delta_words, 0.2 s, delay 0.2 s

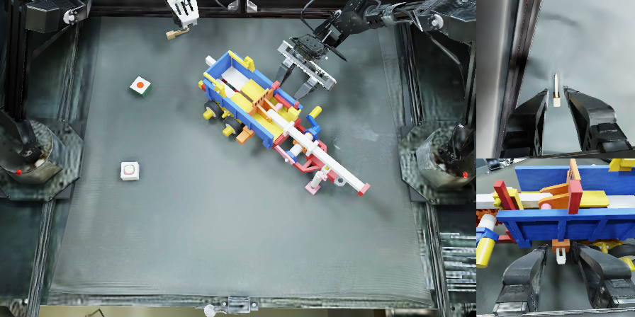R 105 923 499, -62 42 -66, -74 -1 68, 33. L -144 956 734, 1 100 -1, 36 -1 -93, 20. Camera 993, 0 93 35, 100 0 0

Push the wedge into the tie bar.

R right 0 tipaway 0 close 1 L down 16 near 1 tipnear 1 close 1
